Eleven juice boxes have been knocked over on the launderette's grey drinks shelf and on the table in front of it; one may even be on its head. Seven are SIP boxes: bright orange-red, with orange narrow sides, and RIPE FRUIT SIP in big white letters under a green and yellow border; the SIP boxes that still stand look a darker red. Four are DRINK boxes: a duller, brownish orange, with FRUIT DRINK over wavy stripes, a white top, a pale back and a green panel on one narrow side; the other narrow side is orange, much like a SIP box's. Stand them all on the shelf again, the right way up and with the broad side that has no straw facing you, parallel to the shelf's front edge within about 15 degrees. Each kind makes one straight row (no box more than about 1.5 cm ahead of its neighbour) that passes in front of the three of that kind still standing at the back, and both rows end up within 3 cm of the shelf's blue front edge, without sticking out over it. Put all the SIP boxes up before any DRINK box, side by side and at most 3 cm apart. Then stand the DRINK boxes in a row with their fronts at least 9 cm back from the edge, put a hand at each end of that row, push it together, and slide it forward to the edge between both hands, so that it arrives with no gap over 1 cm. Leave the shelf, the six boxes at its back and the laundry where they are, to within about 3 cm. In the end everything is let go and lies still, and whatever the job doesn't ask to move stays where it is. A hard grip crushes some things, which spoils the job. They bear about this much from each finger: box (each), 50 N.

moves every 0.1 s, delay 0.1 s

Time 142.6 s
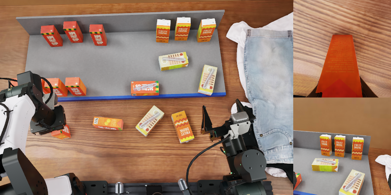C572 R544676304481503598598500519093 L417710294504599487596500527029

L500500500500500500504
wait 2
L499495502501500500500
L498490505502500501500
L498483505503501501500
L498475506503503501500
L498458509505512501500
L498443513508521502500
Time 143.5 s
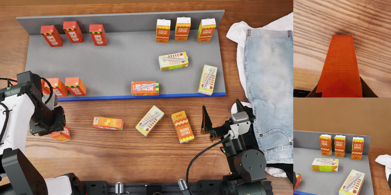C572 R544676304481503598598500519093 L418707292505598482597500524029

L506442517510533502500
L513447519510541502500
L521462519508547501500
L525471520507549500500
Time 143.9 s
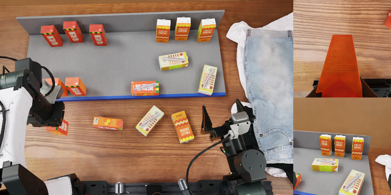C572 R544676304481503598598500519093 L423693296499599485599499486029

L528478521507550500500
L530482521506550500500
L531487522505550501500
L532490523504550501500
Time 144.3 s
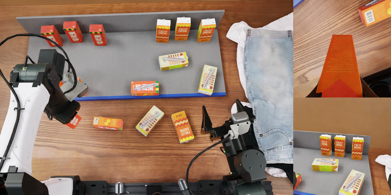C572 R544676304481503598598500519093 L434690300493599489578499438029

L533491524504550501500
L533492526505550500500
L532496528505548500500
L530500529504547500500
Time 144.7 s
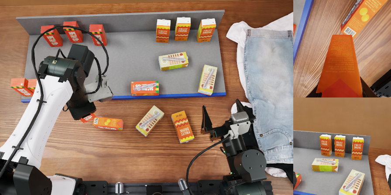C572 R544676304481503598598500519093 L446691305488599494537499407029

L514509540504540501500
L500515550504533501500
L488516552504520501500
L482513548504509501500
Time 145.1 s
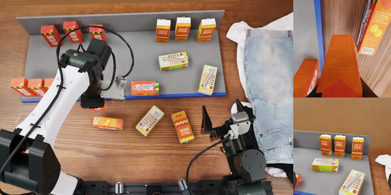C572 R544676304481503598598500519093 L450700317487599498503499400029

L483506540505502500500
L486501535505500499500
L491497527505500499500
L493494523506500499500
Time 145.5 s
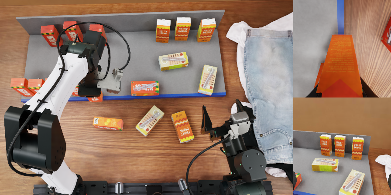C572 R544676304481503598598500519093 L446705325486599498501498400029

L496491517506500499500
L496490515505499499500
L496491513505499499500
L496491512505499499500
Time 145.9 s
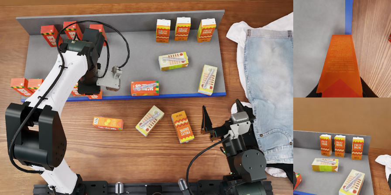C572 R544676304481503598598500519093 L446705327486599499501499400029

L496490512504499499500
L496491511504499499500
L498491510504499499500
L499494505
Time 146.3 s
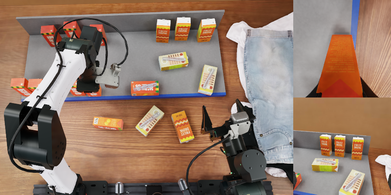C572 R544676304481503598598500519093 L445704329486599502501502400029

L500496503
L500497502
L500497501
L501497501
L501497501
L501498501
L501498501
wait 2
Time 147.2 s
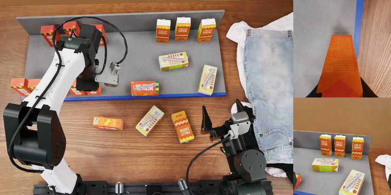C572 R544676304481503598598500519093 L445703330487599503501503400029

hold
L500503499499500500500
L500507498497500500500
L500509498497500501500
L500511498496500501500
L500510498496500501521
L500510498496500500521
L500510497496500500512
L500512496496500501500
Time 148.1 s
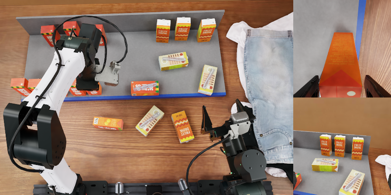C572 R544676304481503598598500519093 L445703330487599503501503400049

L499512496496500501500
L499511496496500501500
L501502498498500500520
L503493501501501500520
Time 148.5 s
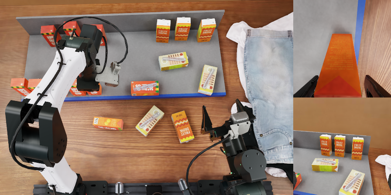C572 R544676304481503598598500519093 L445705330486599501501501400064

L504483502502501500510
L505475502
L507470501
L511468501
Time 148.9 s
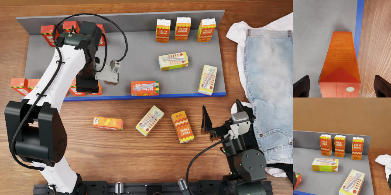C572 R544676304481503598598500519093 L445699330486599500501500400069

L528474501
L544482501502500501500
L563496501501497504505
L573510502500493506505
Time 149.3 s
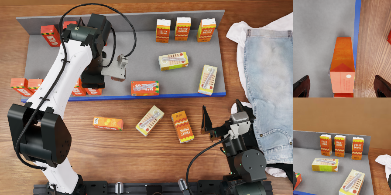C572 R544676304481503598598500519093 L461694331485599502498502400072

L577519502500491507500
L576521502500489508500
L568519502502491507500
L563518502503494506500
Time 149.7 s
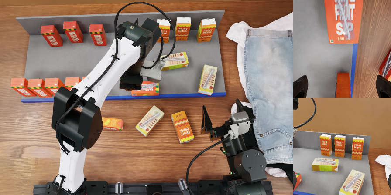C572 R544676304481503598598500519093 L486702332477597499501499400073

L544511500502498504500
L531507500501500503500
L514502499
L507500500
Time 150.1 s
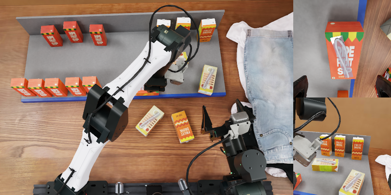C572 R544676304481503598598500519093 L496705332475597499501500400073

L503500497
L502500497
L502500496
L502500496
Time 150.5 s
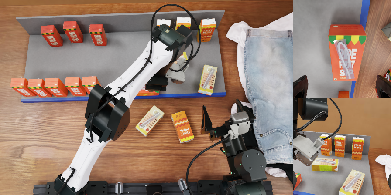C572 R544676304481503598598500519093 L496705332475597500501500400073

L502500496
L501500498
hold
hold
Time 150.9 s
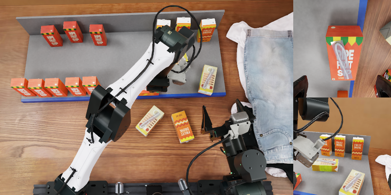C572 R544676304481503598598500519093 L496705331474596500501500400073

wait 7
L497503499
L494505498
L490519496
L487527497
L487524498
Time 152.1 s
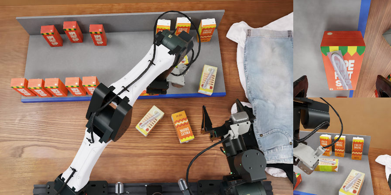C572 R544676304481503598598500519093 L496714330472596498501498400073

L490517500
L492506503502501498500
L492500504503501498500
L493495503503501498494
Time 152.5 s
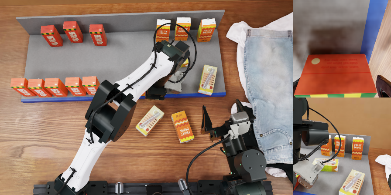C572 R544676304481503598598500519093 L495722330472596499501499400072

L493494502501501498494
L493493501500500499489
L493493500500500498489
L494493500500500498489
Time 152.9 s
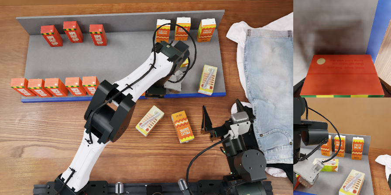C572 R544676304481503598598500519093 L495722331472596500500500400059

L494493499500500498489
L495493500500500498489
L498494501501500498489
L501494501501501498489
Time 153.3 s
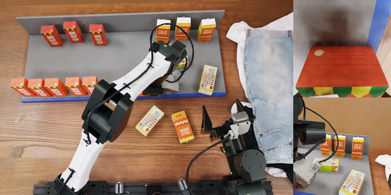C572 R544676304481503598598500519093 L492722331471596499501500400047

L503495501501500498494
L503495501501500499494
L502496501501500499494
L502497501501500499504
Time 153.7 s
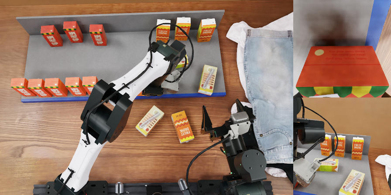C572 R544676304481503598598500519093 L492721330472596500500500400046

L502497501
hold
hold
hold
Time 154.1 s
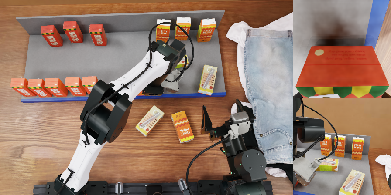C572 R544676304481503598598500519093 L493720331473596500500500400046

L502496502
L504491503501500498500
L507483501499500494500
L508476497496500491500
L512467496491498478500
L515461496487495465500
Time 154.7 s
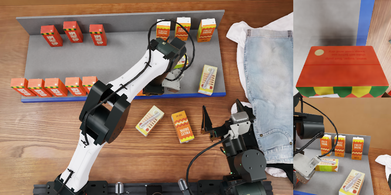C572 R544676304481503598598500519093 L494715329480598496501496400046

L516460498486495455500
L518460497487496450500
L523466493489500447500
L528471490490504446500
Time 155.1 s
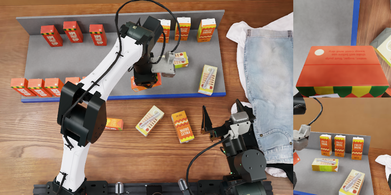C572 R544676304481503598598500519093 L497701332533594487504485401046

L531474490493507445500
L533474491496509444500
L532474492499511444500
L531475492501513445500
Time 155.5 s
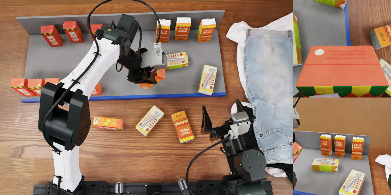C572 R544676304481503598598500519093 L505696334574566485490489401046

L525489493503514449500
L520504494503514453500
L511524493499510468500
L503539491494507481500
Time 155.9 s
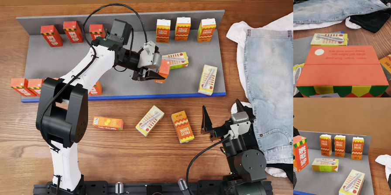C572 R544676304481503598598500519093 L510694336592536483479508403046

L500534491492504490500
L500524494493502493500
L500516495493502495500
L499514494492502496500
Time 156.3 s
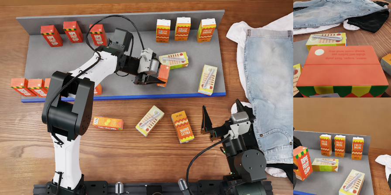C572 R544676304481503598598500519093 L510699335593531481477509403046

L499514494492502496500
L499513495493501496500
L499512495493501496500
L499513495493501496500
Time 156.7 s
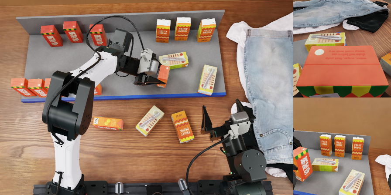C572 R544676304481503598598500519093 L510700335593530480477508403046

L499512495493501497500
L500508496495501498500
L500502498497501498500
hold
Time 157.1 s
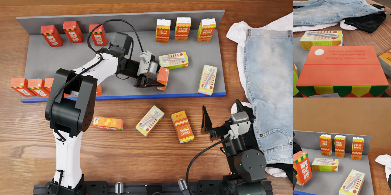C572 R544676304481503598598500519093 L510703333594527478476503403046

hold
hold
hold
hold
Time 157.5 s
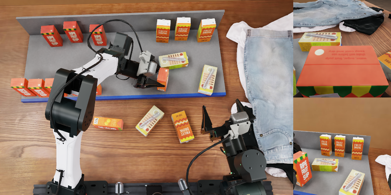C572 R544676304481503598598500519093 L510703333594526477476502403046

hold
L500499502
L500499502
L501499502
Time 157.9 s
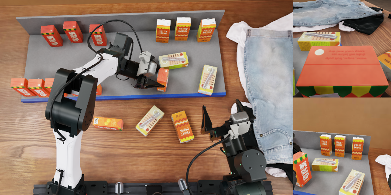C572 R544676304481503598598500519093 L510703333594526477476502403046

L501504501500500501500
L501509501499500501500
L500510500498500501500
L500509500
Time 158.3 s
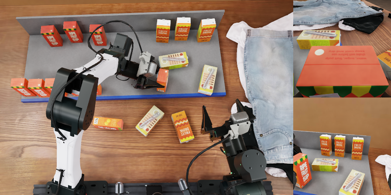C572 R544676304481503598598500519093 L510706333594526476476500403046

L501504501500500501519
L501502501500500501519
L500503501500499501511
L500505500
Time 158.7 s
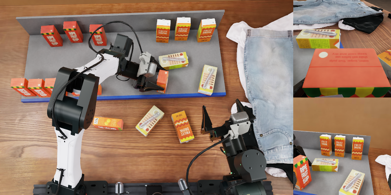C572 R544676304481503598598500519093 L510705333594525476475501403064

L500506499
L499506498498499503500
L496503501501499502520
L492500505504499501520
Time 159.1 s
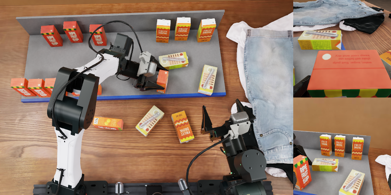C572 R544676304481503598598500519093 L510705334594525477476501403079

L486497506503499502509
L481494507503499503500
L478490511499496509500
L475490512494493515500
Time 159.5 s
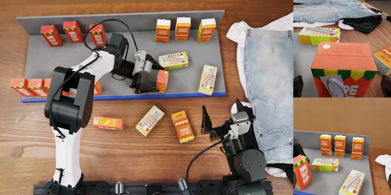C572 R544676304481503598598500519093 L504703334594526477478493403084

L477491511486488525500
L479486511481484533500
L484477511478480538500
L487473512478477539500
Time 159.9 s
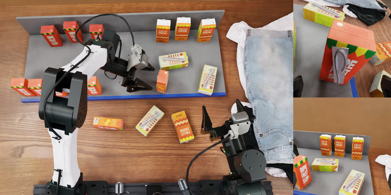C572 R544676304481503598598500519093 L498703336586547480496466406084

L489474511479474540500
L492476507480472541500
L496476505483470542494
L496473506487467542494
